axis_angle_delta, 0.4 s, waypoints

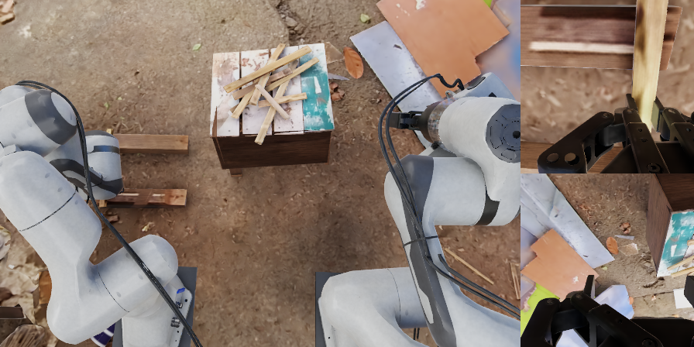R 345 -320 639, 48 -1 -88, 1 100 0, 88. L 373 517 74, 10 0 -99, -5 100 -1, 18. Camera -37 -22 1402, 32 2 -95, 4 -100 -1

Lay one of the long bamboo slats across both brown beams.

right position: 0.0 0.0 0.0; gripper: 8.7
left position: -0.3 -0.1 0.1; rotation: 0.65 0.69 -0.32 0.5; gripper: 0.0
